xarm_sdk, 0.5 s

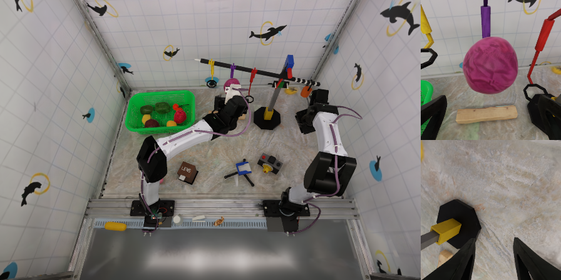R 347 -392 167, 41 -11 -91, -89 -29 -36, 37. L 413 -64 288, 95 -11 -30, -12 -99 -2, 91. Camera -177 1 945, 50 4 -87, 1 -100 -4
right.set_servo_cartesian([346.6, -392.4, 167.4, -158.3, -12.4, -76.8])
right.set_gripper_position(324)
left.set_servo_cartesian([413.5, -64.1, 288.0, -176.1, -72.8, -10.8])
left.set_gripper_position(808)

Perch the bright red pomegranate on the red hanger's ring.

right.set_servo_cartesian([346.6, -392.6, 167.5, -158.3, -12.4, -76.8])
right.set_gripper_position(319)
left.set_servo_cartesian([393.8, 8.3, 273.2, -173.8, -59.6, -24.5])
left.set_gripper_position(812)
